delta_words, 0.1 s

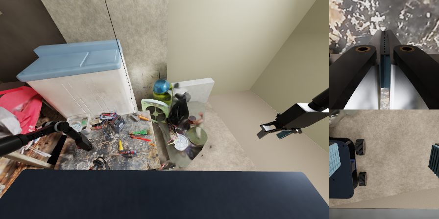R 492 462 239, -2 100 0, 100 2 -1, 84. L -584 874 335, -1 100 0, -61 0 79, 0. Base. Camera 923, 0 75 66, 100 0 0

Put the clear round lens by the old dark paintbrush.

R tipaway 0 L right 2 up 9 near 2 tipaway 0 open 40 B500500500
